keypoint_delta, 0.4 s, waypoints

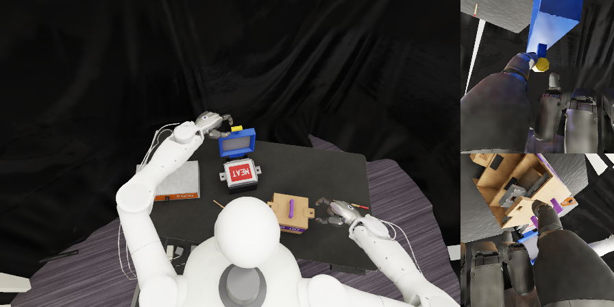R 383 1080 303, -59 80 10, -16 0 -99, 55, tips -47 -66 205, -45 -133 203, -23 -72 106, -6 -78 95, 15 -80 89. L -6 935 643, 60 77 20, 21 -39 90, 32, tips -46 78 199, -43 121 199, -18 76 104, 0 81 93, 21 83 87. Camera 1243, 0 88 48, 100 0 0

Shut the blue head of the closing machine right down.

R500500500501500504499500495t500500500i500501500 L518517489500499503498502495t500500500i500499500r500500500l500500500
